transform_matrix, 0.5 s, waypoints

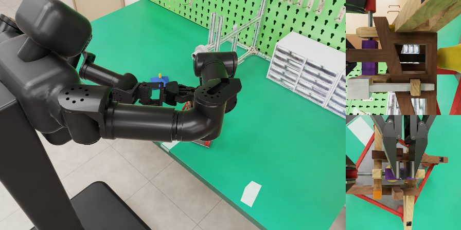R 485 -212 185, 18 21 -96, 74 -67 0, 14. L 532 -146 205, 76 -64 -10, 65 76 0, 13. Camera -202 -740 1057, 49 49 -72, 72 -70 1
right matrix: 0.641 0.745 0.185 0.485 0.715 -0.667 0.206 -0.212 0.277 0.000 -0.961 0.185; gripper: 0.014
left matrix: -0.075 0.645 0.760 0.532 0.060 0.764 -0.643 -0.146 -0.995 -0.002 -0.096 0.205; gripper: 0.013

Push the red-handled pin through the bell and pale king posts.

right matrix: 0.637 0.746 0.192 0.488 0.715 -0.666 0.214 -0.208 0.287 0.001 -0.958 0.185; gripper: 0.000
left matrix: -0.070 0.658 0.750 0.530 0.064 0.753 -0.655 -0.148 -0.995 0.002 -0.095 0.205; gripper: 0.000
